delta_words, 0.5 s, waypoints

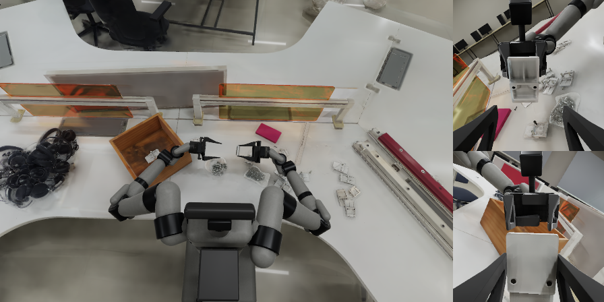R 83 990 544, -100 -9 1, 5 -46 89, 44. L -16 989 545, 99 7 -8, -11 48 -87, 61. Camera 1229, 2 88 48, 100 -2 0

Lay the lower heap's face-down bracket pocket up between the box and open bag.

R left 29 up 21 near 14 tipaway 3 ccw 3 tipleft 12 close 44 L away 1 tipaway 0 open 1
